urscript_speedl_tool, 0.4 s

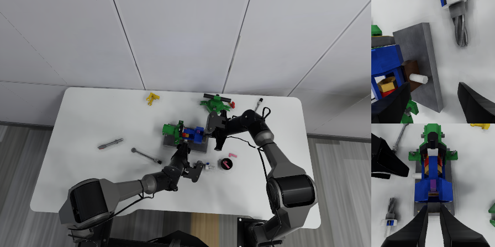R 89 825 298, -56 82 11, 19 1 98, 16. L -16 889 224, 17 81 56, -32 58 -75, 70. Camera 958, -1 92 38, 100 1 0

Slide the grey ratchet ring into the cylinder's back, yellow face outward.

speedl(in_tool([0.000, -0.001, 0.000, 0.00, 0.00, 0.00]), a=5) # right
rq_move(255) # right
speedl(in_tool([0.000, 0.000, 0.000, 0.00, 0.00, 0.00]), a=5) # left
rq_move(75) # left
